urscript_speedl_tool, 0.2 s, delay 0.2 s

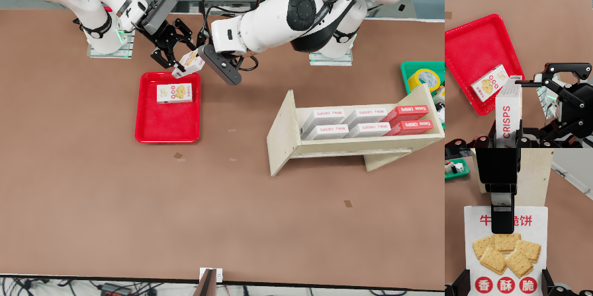R -94 683 512, 69 64 -34, -45 1 -90, 75. L -53 643 495, -58 76 29, -69 -64 34, 22. Camera 1045, 0 95 32, 100 -1 0

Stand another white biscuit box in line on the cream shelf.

speedl(in_tool([0.002, 0.000, -0.001, 0.00, 0.00, 0.00]), a=5) # right
rq_move(41) # right
speedl(in_tool([0.000, 0.000, 0.000, 0.00, 0.00, 0.00]), a=5) # left
rq_move(141) # left
